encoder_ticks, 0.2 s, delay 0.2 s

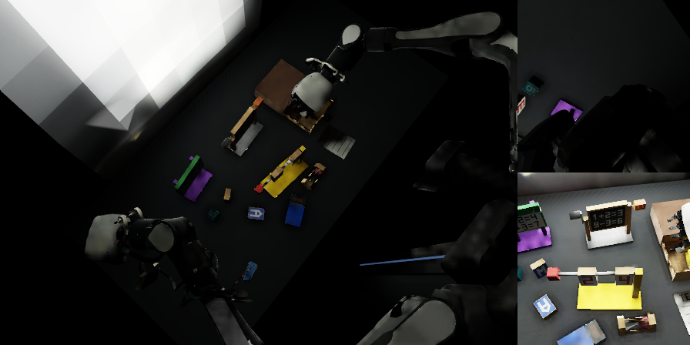R joints -27 -72 95 -98 61 -12, 456 -166 42, -34 4 -94, 12 99 0, 30, tips -48 -100 66, -48 -44 71, -30 -74 2, -42 -74 -12, -52 -71 -29. L joints 8 -43 79 62 56 -4, 520 443 206, 14 -14 -98, 70 71 0, 57, tips 8 -111 80, 9 -28 81, 18 -73 14, 36 -72 6, 55 -70 -2. Camera 239 317 1011, 19 -21 -96, -76 -65 0
1737,1231,3126,935,2740,1911,30,-48,-100,66,-48,-44,71,-30,-74,2,-42,-74,-12,-52,-71,-29,2140,1559,2950,2749,2685,2004,57,8,-111,80,9,-28,81,18,-73,14,36,-72,6,55,-70,-2

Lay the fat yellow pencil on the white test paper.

1713,1216,3141,957,2735,1888,37,-48,-100,66,-48,-44,71,-30,-74,2,-42,-74,-12,-52,-71,-29,2140,1559,2950,2749,2685,2004,64,8,-111,80,9,-28,81,18,-73,14,36,-72,6,55,-70,-2
